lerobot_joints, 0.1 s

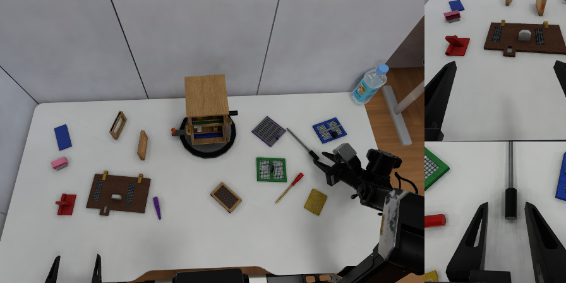R joints -23 109 -43 -18 47 -41, 387 -364 43, 71 47 -53, 57 -82 4, 37. L joints 2 1 -4 8 -1 1, 120 329 101, 99 2 -15, 1 -100 -4, 97. Camera 72 -12 879, 42 -1 -91, -5 -100 -1
{"right_j1.pos": -23.3, "right_j2.pos": 108.7, "right_j3.pos": -42.9, "right_j4.pos": -18.2, "right_j5.pos": 46.5, "right_j6.pos": -41.5, "right_grip.pos": 38, "left_j1.pos": 1.8, "left_j2.pos": 1.4, "left_j3.pos": -3.8, "left_j4.pos": 8.4, "left_j5.pos": -1.3, "left_j6.pos": 1.5, "left_grip.pos": 100}

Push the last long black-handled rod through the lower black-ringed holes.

{"right_j1.pos": -24.7, "right_j2.pos": 109.4, "right_j3.pos": -44.0, "right_j4.pos": -16.5, "right_j5.pos": 47.6, "right_j6.pos": -41.2, "right_grip.pos": 39, "left_j1.pos": 1.8, "left_j2.pos": 1.4, "left_j3.pos": -3.8, "left_j4.pos": 8.4, "left_j5.pos": -1.3, "left_j6.pos": 1.5, "left_grip.pos": 100}
